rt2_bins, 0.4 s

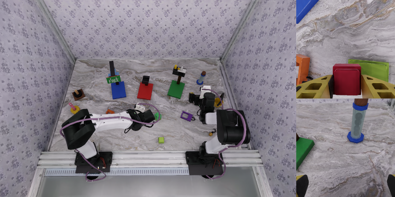R 379 -331 70, 89 -9 -45, -8 -100 4, 93. L 221 105 60, 55 23 -80, -28 -85 -44, 31. Camera -169 -1 957, 50 0 -86, 0 -100 -1

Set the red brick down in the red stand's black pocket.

0 128 128 128 128 128 128 0 128 124 130 126 128 126 203
